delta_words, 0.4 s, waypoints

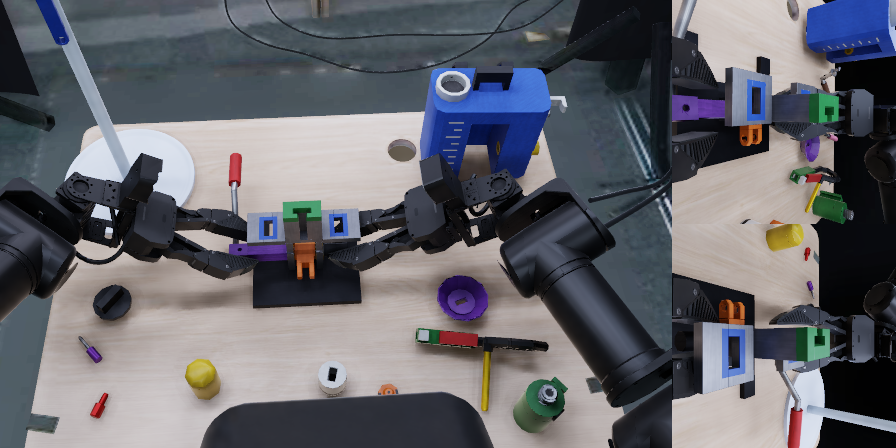R 3 855 501, -88 47 -5, -5 0 100, 26. L -128 852 496, 86 51 4, 5 -1 -100, 42. Camera 906, 0 84 54, 100 0 0

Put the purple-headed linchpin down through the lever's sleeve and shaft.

R right 41 up 21 away 3 tipaway 0 open 2 L left 57 up 22 near 16 tipaway 1 cw 2 tipleft 3 close 8
